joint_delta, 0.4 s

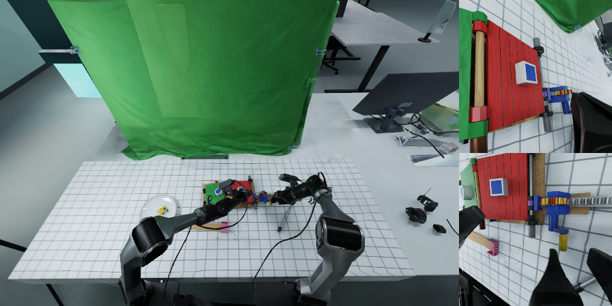R joints -11 104 -64 33 55 -35, 347 -245 93, 12 51 -85, 12 -86 -49, 39. L joints -50 113 -72 -63 -11 3, 375 -102 119, 64 -55 -54, -4 -72 69, 0. Camera -58 -43 899, 65 2 -76, 2 -100 -1

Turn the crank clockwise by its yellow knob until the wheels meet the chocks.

R498499502503502497501 L635417522659736475500
